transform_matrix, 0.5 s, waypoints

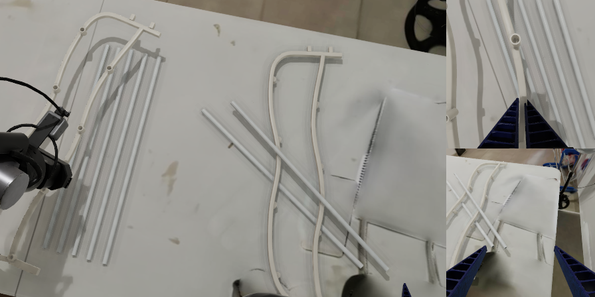R 246 -318 152, 80 21 -56, 25 -97 -1, 103. L 341 429 71, 35 -11 -93, -30 -95 0, 10. Camera 134 47 1162, 27 6 -96, 21 -98 0
right matrix: 0.546 0.250 0.800 0.246 0.133 -0.968 0.212 -0.318 0.827 -0.009 -0.562 0.152; gripper: 0.103
left matrix: 0.889 -0.299 0.347 0.341 -0.280 -0.954 -0.105 0.429 0.363 -0.004 -0.932 0.071; gripper: 0.010

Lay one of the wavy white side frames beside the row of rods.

left matrix: 0.934 -0.105 0.342 0.337 -0.100 -0.994 -0.032 0.520 0.343 -0.004 -0.939 0.050; gripper: 0.000
